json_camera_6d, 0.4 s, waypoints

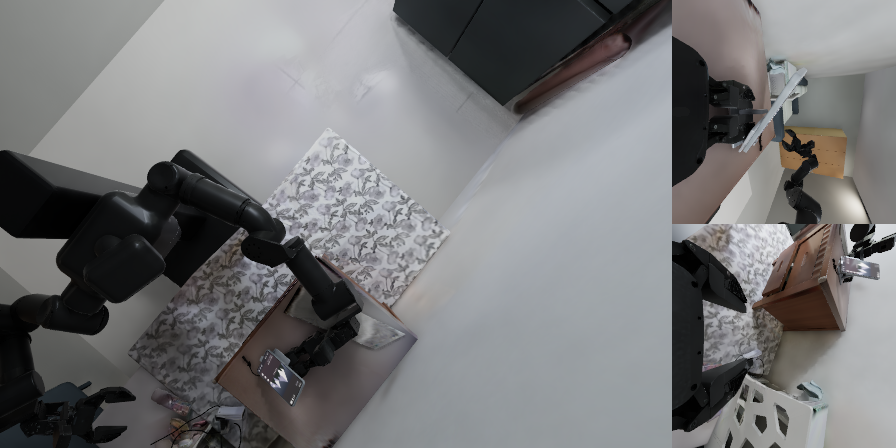R -634 596 1122, 78 25 58, -26 96 -7, 82. L -157 437 1047, -79 59 16, -59 -80 5, 11. Camera 1589, 0 -6 -100
{"right": {"position": [-0.634, 0.596, 1.122], "rotation": [0.573, 0.098, -0.814, -0.258, 0.964, -0.065], "gripper": 0.082}, "left": {"position": [-0.157, 0.437, 1.047], "rotation": [-0.156, 0.060, -0.986, -0.595, -0.803, 0.045], "gripper": 0.011}}

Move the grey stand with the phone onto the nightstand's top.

{"right": {"position": [-0.634, 0.596, 1.122], "rotation": [0.573, 0.098, -0.814, -0.258, 0.964, -0.065], "gripper": 0.082}, "left": {"position": [-0.154, 0.438, 1.046], "rotation": [-0.157, 0.062, -0.986, -0.600, -0.799, 0.045], "gripper": 0.026}}
